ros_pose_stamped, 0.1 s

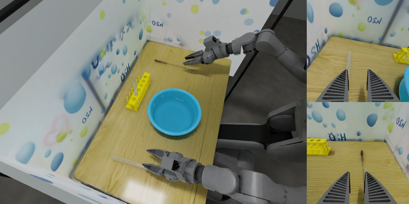R 440 -316 97, 80 -1 -61, 0 -100 0, 38. L 463 297 100, 80 -9 -59, 3 -98 19, 50. Camera 378 460 861, 17 -49 -85, -95 -33 -1
right_pose: {position: {x: 0.4401, y: -0.3156, z: 0.0970}, orientation: {x: 0.896, y: -0.001, z: 0.444, w: 0.003}}
right_gripper: {position: 0.0379}
left_pose: {position: {x: 0.4628, y: 0.2973, z: 0.1001}, orientation: {x: 0.890, y: 0.056, z: 0.445, w: 0.079}}
left_gripper: {position: 0.0497}

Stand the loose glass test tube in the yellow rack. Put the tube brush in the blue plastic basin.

right_pose: {position: {x: 0.4749, y: -0.3311, z: 0.0627}, orientation: {x: 0.912, y: -0.002, z: 0.410, w: 0.001}}
right_gripper: {position: 0.0393}
left_pose: {position: {x: 0.5060, y: 0.3117, z: 0.0662}, orientation: {x: 0.913, y: -0.010, z: 0.405, w: 0.045}}
left_gripper: {position: 0.0505}
